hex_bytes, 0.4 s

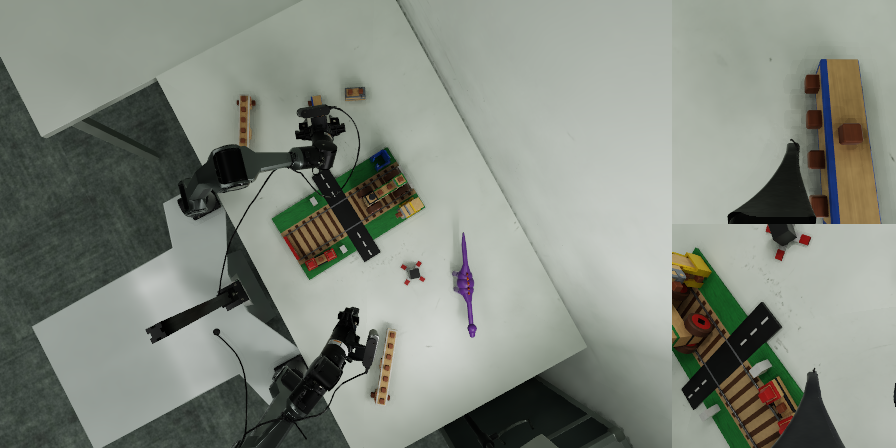R 50 1136 -204, 32 87 38, -12 43 -89, 47. L -48 1276 366, -10 77 63, 99 0 16, 67. Camera 1331, 0 100 4, 100 0 0

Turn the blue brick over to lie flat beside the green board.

80080080080080080084A80480A80080080080053D
